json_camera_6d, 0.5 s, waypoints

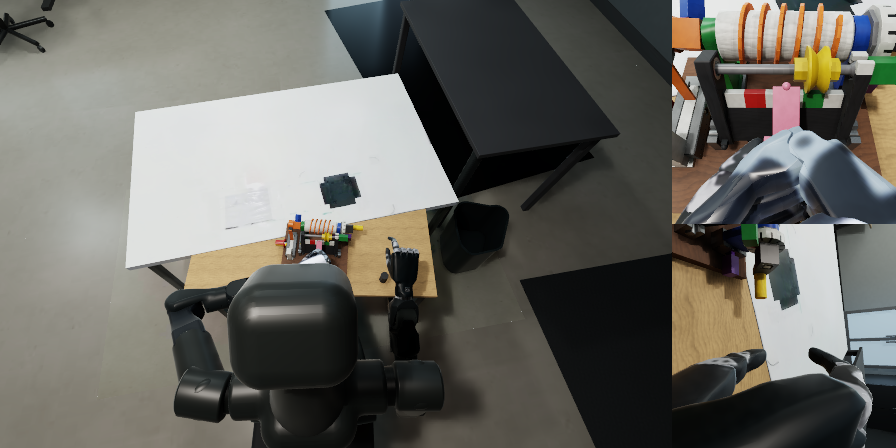R 165 66 1057, -37 -52 77, 9 -85 -53, 34, tips -23 104 165, -24 158 181, -27 98 112, -46 102 113, -63 103 107. L -59 103 1126, 4 -27 96, 100 6 -2, 29, tips 47 108 158, 49 161 162, 42 111 103, 62 113 95, 77 117 89. Camera 1125, 2 -47 -88
{"right": {"position": [0.165, 0.066, 1.057], "rotation": [-0.926, 0.119, -0.358, 0.094, -0.845, -0.526], "gripper": 0.034, "thumb": [-0.023, 0.104, 0.165], "index": [-0.024, 0.158, 0.181], "middle": [-0.027, 0.098, 0.112], "ring": [-0.046, 0.102, 0.113], "little": [-0.063, 0.103, 0.107]}, "left": {"position": [-0.059, 0.103, 1.126], "rotation": [0.049, -0.960, -0.276, 0.998, 0.057, -0.023], "gripper": 0.029, "thumb": [0.047, 0.108, 0.158], "index": [0.049, 0.161, 0.162], "middle": [0.042, 0.111, 0.103], "ring": [0.062, 0.113, 0.095], "little": [0.077, 0.117, 0.089]}}

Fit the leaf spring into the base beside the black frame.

{"right": {"position": [0.165, 0.066, 1.057], "rotation": [-0.926, 0.119, -0.358, 0.095, -0.845, -0.526], "gripper": 0.039, "thumb": [-0.023, 0.105, 0.164], "index": [-0.024, 0.157, 0.181], "middle": [-0.027, 0.098, 0.112], "ring": [-0.046, 0.102, 0.113], "little": [-0.063, 0.103, 0.107]}, "left": {"position": [-0.059, 0.106, 1.138], "rotation": [0.060, -0.957, -0.282, 0.997, 0.069, -0.019], "gripper": 0.000, "thumb": [0.047, 0.108, 0.159], "index": [0.049, 0.161, 0.162], "middle": [0.042, 0.111, 0.102], "ring": [0.062, 0.113, 0.095], "little": [0.077, 0.117, 0.089]}}
